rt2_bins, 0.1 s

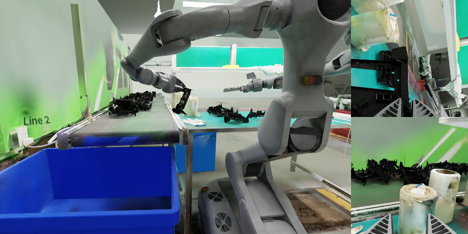R 606 41 196, 47 86 -18, 88 -46 9, 39. L 410 391 220, 70 -69 -19, -2 -28 96, 10. Camera -617 553 242, 98 -11 -19, -12 -99 0

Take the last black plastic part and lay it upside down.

0 123 130 131 132 125 133 170 132 118 133 116 127 126 255
